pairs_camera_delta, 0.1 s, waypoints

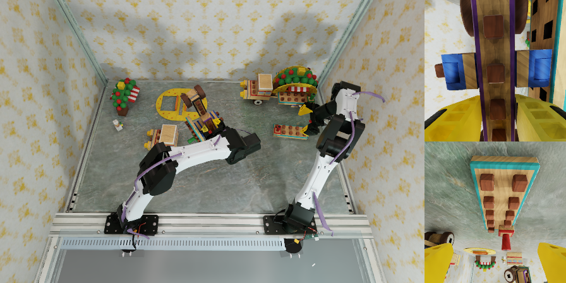R 405 -86 1051, -54 34 77, -10 88 -46, 90. L -8 -63 890, -44 -62 65, -83 55 -3, 31. Camera 954, 1 -49 -87

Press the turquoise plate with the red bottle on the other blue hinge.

R: position x=+25 y=+15 z=+14 rotation rx=-2.6 ry=+2.9 rz=-0.1 grip=-1 | L: position x=+0 y=+0 z=+0 rotation rx=+0.0 ry=-0.7 rz=+0.1 grip=-31
